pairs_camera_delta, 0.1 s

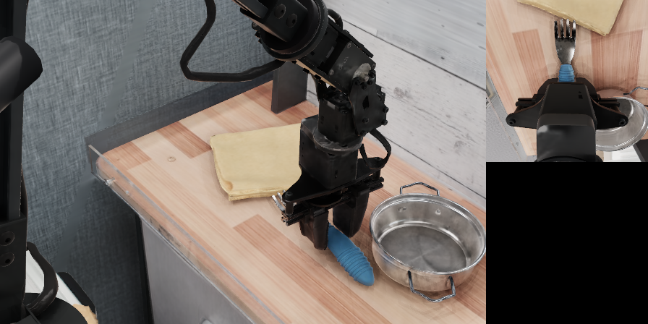R 78 57 624, 1 80 60, 86 -31 39, 21. Camera 450, 0 -79 -61

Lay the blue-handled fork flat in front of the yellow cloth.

position x=-5 y=-15 z=-11 rotation rx=-0.2 ry=-0.3 rz=+0.1 grip=-6
